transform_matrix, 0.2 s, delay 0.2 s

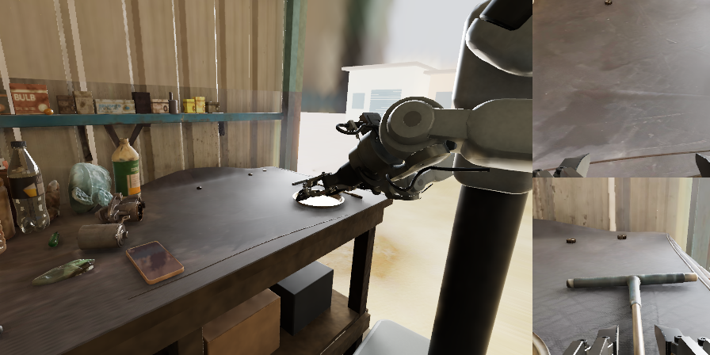R 503 -159 31, 96 -13 -25, -14 -99 0, 32. L 295 330 143, 78 -22 -59, -29 -96 -2, 89. Camera -45 863 355, 65 -71 -26, -73 -68 1
right matrix: 0.245 -0.139 0.959 0.503 -0.035 -0.990 -0.134 -0.159 0.969 0.000 -0.248 0.031; gripper: 0.032
left matrix: 0.560 -0.291 0.776 0.295 -0.186 -0.956 -0.225 0.330 0.807 -0.019 -0.590 0.143; gripper: 0.089

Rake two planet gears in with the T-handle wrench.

right matrix: 0.250 -0.145 0.957 0.499 -0.035 -0.989 -0.141 -0.161 0.968 0.002 -0.252 0.020; gripper: 0.030
